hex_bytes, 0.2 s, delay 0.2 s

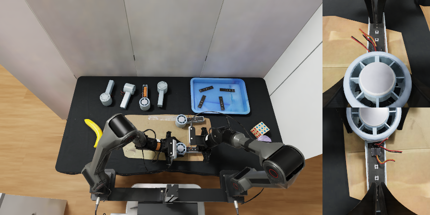R 184 949 264, -24 97 1, 3 -1 100, 0. L 99 982 266, 85 52 -2, -2 0 -100, 59. Camera 1013, 0 89 46, 100 0 0

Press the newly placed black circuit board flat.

7F9803805800800800FFF800800800800800800D29
